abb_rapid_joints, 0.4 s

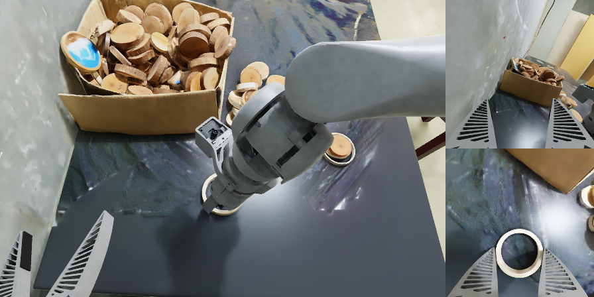R joints 27 -18 -118 -92 141 -45 -40, 455 14 20, 10 9 -99, 64 -77 0, 90. L joints 140 -17 -10 -167 -18 30 -12, 363 252 188, 94 -2 -34, 9 -94 32, 119. Camera 288 65 592, 43 -8 -90, -7 -100 6
T_ROB_R: MoveAbsJ [26.6,-18.4,-118.1,-91.8,141.3,-45.0,-40.2], vmax, fine, tool0;
T_ROB_R: g_MoveTo 90.2;
T_ROB_L: MoveAbsJ [140.0,-17.0,-9.6,-166.6,-17.6,30.3,-11.7], vmax, fine, tool0;
T_ROB_L: g_MoveTo 119.1;

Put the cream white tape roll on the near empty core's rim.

T_ROB_R: MoveAbsJ [28.3,-18.9,-117.9,-93.0,143.1,-45.6,-41.1], vmax, fine, tool0;
T_ROB_R: g_MoveTo 84.1;
T_ROB_L: g_MoveTo 118.5;
